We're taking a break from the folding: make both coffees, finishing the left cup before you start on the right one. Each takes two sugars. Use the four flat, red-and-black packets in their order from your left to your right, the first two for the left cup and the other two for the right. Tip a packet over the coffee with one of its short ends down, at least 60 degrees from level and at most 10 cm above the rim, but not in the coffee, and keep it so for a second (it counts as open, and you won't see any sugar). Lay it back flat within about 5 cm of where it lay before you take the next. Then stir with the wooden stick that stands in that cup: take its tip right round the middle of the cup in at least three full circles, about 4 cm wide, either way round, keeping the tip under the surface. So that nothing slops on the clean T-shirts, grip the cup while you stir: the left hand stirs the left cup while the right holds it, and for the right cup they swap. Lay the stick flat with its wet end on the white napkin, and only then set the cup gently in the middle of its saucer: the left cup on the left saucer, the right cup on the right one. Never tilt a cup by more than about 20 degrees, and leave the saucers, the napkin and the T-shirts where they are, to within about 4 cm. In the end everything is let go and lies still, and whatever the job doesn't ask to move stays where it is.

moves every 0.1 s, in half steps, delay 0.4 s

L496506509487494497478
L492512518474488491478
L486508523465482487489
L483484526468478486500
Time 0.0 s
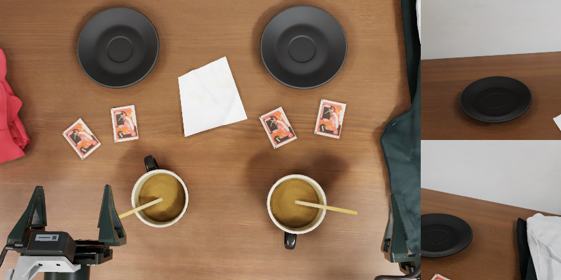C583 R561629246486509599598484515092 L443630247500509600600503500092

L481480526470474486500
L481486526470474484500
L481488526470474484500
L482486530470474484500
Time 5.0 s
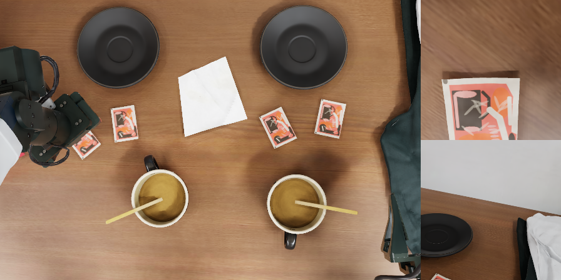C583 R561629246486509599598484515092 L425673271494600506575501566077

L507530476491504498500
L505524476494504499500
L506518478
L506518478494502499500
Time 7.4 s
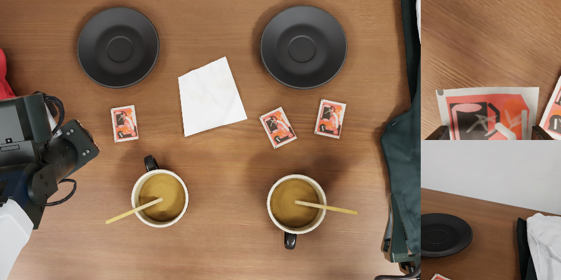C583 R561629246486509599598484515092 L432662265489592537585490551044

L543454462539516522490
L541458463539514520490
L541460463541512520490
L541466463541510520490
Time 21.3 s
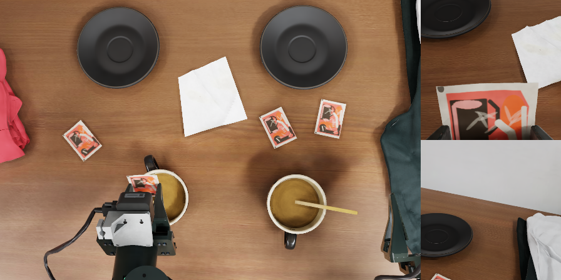C583 R561629246486509599598484515092 L464648246498548588600503501043

L496478491519490492490
L494478491519490492490
L491480496515490493490
L490478502512490491490
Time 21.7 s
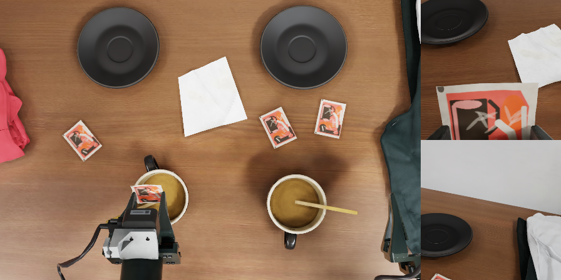C583 R561629246486509599598484515092 L465648243497541591600504501043

L491480504510490490490
L495482503508492490490
L495482503509494492490
L496484503507494492490
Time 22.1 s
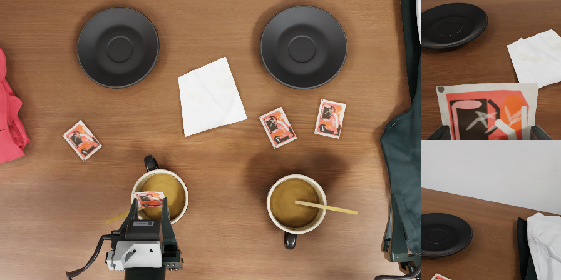C583 R561629246486509599598484515092 L466648241496536593600505502043

L496486503505496493490
L498492500503496495490
L500494500
L500496500
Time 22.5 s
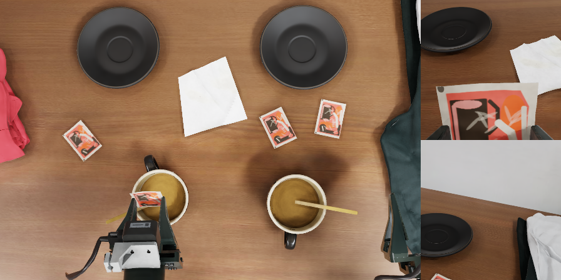C583 R561629246486509599598484515092 L465647241495534594600503504043

hold
hold
hold
hold
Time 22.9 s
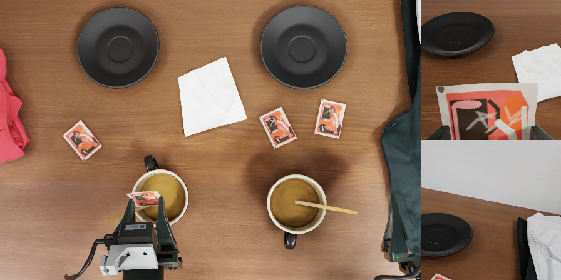C583 R561629246486509599598484515092 L465646242494533594600500506043

hold
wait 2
L502496502
L502496502
L489498525485500499490
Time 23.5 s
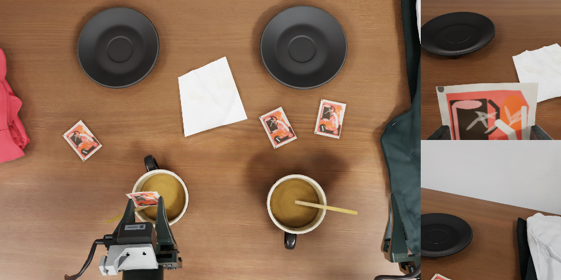C583 R561629246486509599598484515092 L465646241494533594600501506043

L475500548469498496490
L475500565458502495490
L488506568453512491490
L496514566450518488490
L499520564450520488490
L499524564452518486490
L497524564456516485490
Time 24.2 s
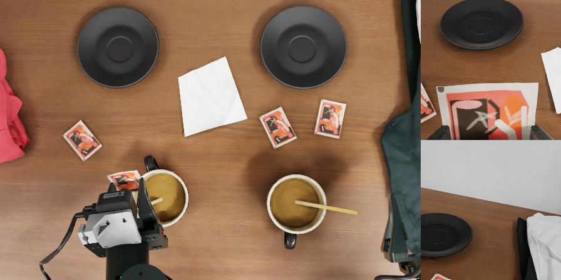C583 R561629246486509599598484515092 L456645251484550585599502517043

L493528563456512485490
L489522566460510484490
L486526562460508486490
L486530560460508486490
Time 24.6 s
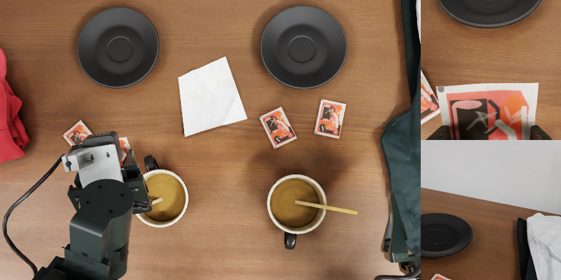C583 R561629246486509599598484515092 L452650260486572568599504516043

L491542547460506486490
L495552536462504485490
L500562520463502487490
L501560514467502489490
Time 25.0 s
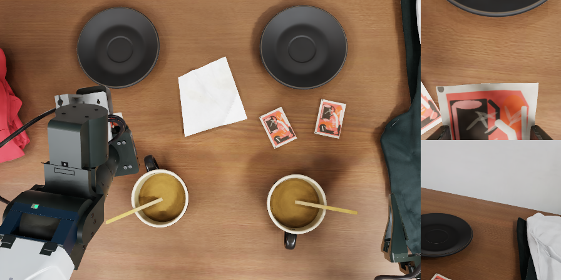C583 R561629246486509599598484515092 L447656270490590542599503516043

L502548510473500489490
L502538508481500490490
L502532508490500492490
L501530504492500491490
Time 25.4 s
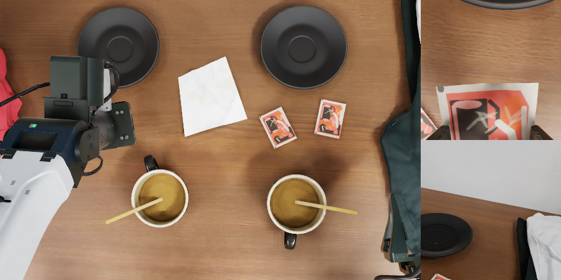C583 R561629246486509599598484515092 L446666274493598519599504515043

L500526502492500493490
L501522504494500493490
L501520504494500493490
L500520502494500493490
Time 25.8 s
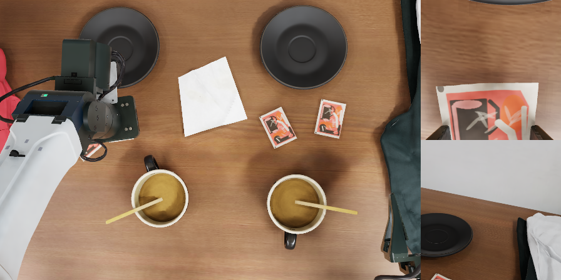C583 R561629246486509599598484515092 L446671274494599511599504515043

L498520502494500493490
L498518500494500493490
L500512500496500493490
L500506502499500494490
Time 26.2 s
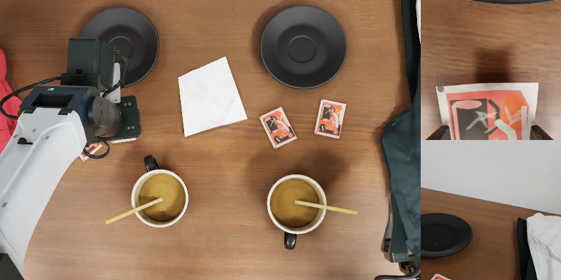C583 R561629246486509599598484515092 L446675275495600507599504515043

L500504502499500494490
L500504500499500494490
L500504500499500494490
L500504500499500494490
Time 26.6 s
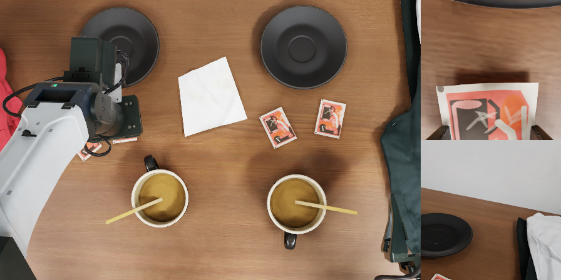C583 R561629246486509599598484515092 L446677275495600505599504515043

hold
hold
hold
hold
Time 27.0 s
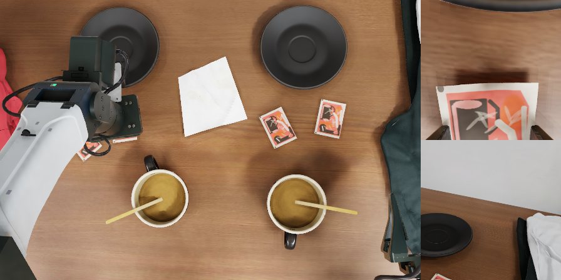C583 R561629246486509599598484515092 L446677275496600505599503516043

hold
hold
hold
R471506508492498500460 L500500500500500500514
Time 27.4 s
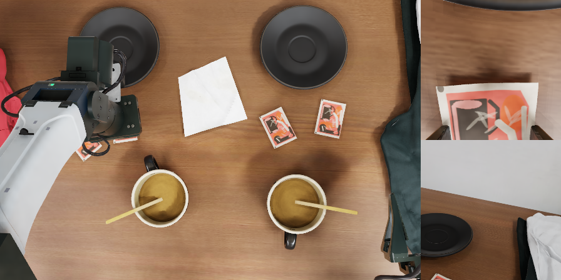C583 R561629246486509599598484515092 L446677275498600505599501515043

R443512518485496497460 L500500500500500500513
R447514519483500497463 L500500500500500500510
R460504523483512497481 L500482500504512497500
R459486527485514499491 L500466500507524496500
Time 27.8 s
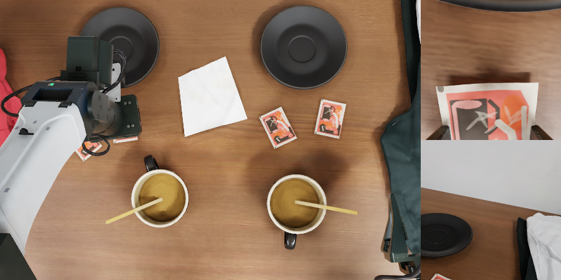C583 R561629247486509599597484516081 L446677275498600505599501515044

R462482524488512501500 L500462502509526496500
R461486527488514502500 L502440500515532495500
R449484529489510504500 L501424494517536492500
R451482529491508504500 L502428491515534493500
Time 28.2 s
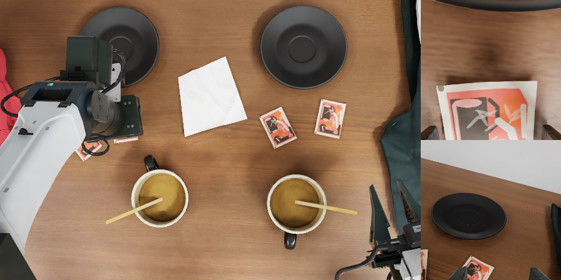C583 R546635249478523595595483527034 L446677275499600504599501512055

R447484528489508504500 L500436469513536493500
R434484528489506504500 L499444447513540493500
R440482527489504506500 L499454445511536494500
R441488519489504506500 L497458435511536494500
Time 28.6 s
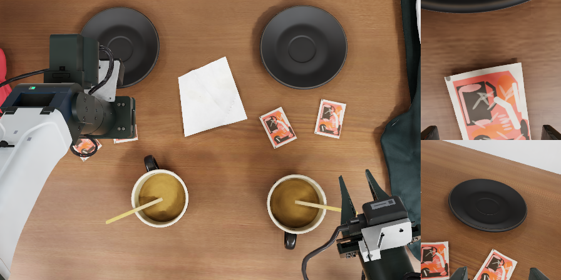C583 R539638252479533592595483527034 L445670275503600510600498499055

R435490512487504507500 L496466423511538494500
R435486510489502506500 L498472421509536494500
R433488502487502507500 L498468423511538494500
R429490492487502507500 L500468420512542491500
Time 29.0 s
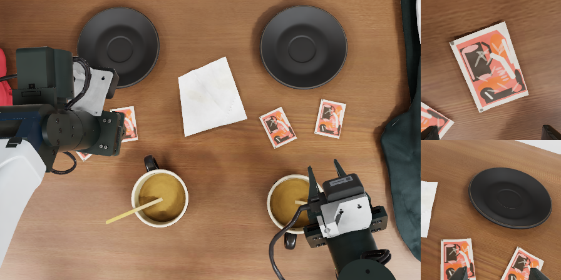C583 R528640255480544588594483529034 L444660269508598515598495480055

R431488492489502506500 L500474422511538492500
R430490488487504507500 L500472424513540493500
R428492487485504507500 L502474420512542491500
R430490488488504509500 L503478426511540492500
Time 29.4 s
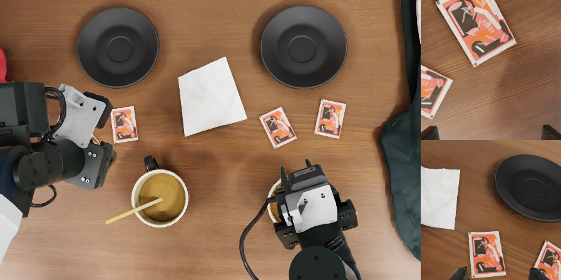C583 R519642254479553583593484533034 L442655258513598517594493466055

R428490487488504509500 L503476428515542493500
R423494483487504507500 L504476423514544491500
R425494485487502507500 L506478429515540493500
R425496483487502507500 L506476431517544492500
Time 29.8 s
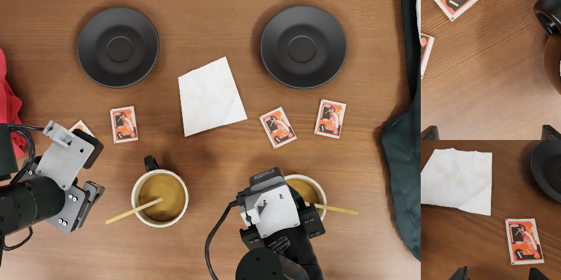C583 R507644250479562575592487537034 L439649245520596519586492450055

R421498482483502508500 L505476425516546490500
R423498482485500507500 L505482436515544493500
R421504486483500508500 L513490463521548494500
R426508489481500506500 L520498479521546494500
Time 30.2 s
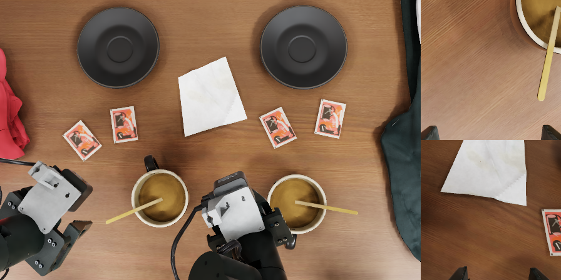C583 R497646247480569569592489538034 L437644234527594520576492436055

R431510492483498506500 L523502483519542492500
R445514499485498507500 L528510496515534493500
R458514505487498507500 L530518508511528492500
R467514507489498504500 L533522511507522492500
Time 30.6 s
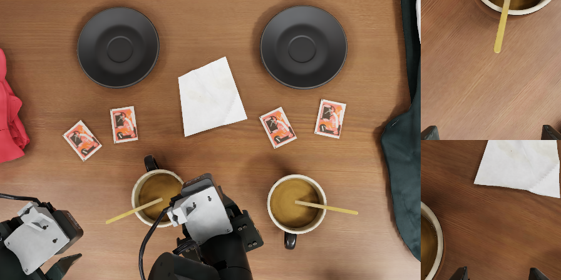C583 R486648245480576562591492540034 L436641225534592519563493422055

R471510510491498504500 L531524510504518491500
R478506513493500504500 L530520506504514491500
R481506514494500501500 L528520506504512491500
R481506514494500501500 L528518506503512493500
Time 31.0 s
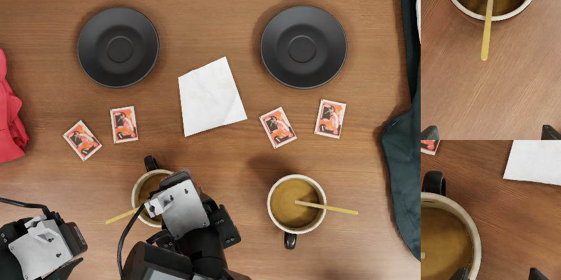C583 R480652244478580556591496542034 L438642227538591519551497414055

R480506512494498501500 L528518504502512491500
R482504512 L527518501500510492500
R486500511 L524516497500508492500
R488498509 L522512495501506494500
